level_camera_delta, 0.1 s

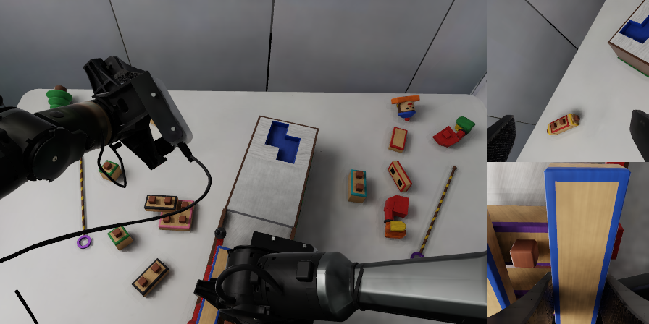R 16 580 135, 3 99 12, 96 0 -28, 31. L -136 393 390, 33 54 78, 54 57 -62, 93. Camera 665, 0 81 58, 100 0 0

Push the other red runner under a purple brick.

R502510507501499499487 L500500500500500500501
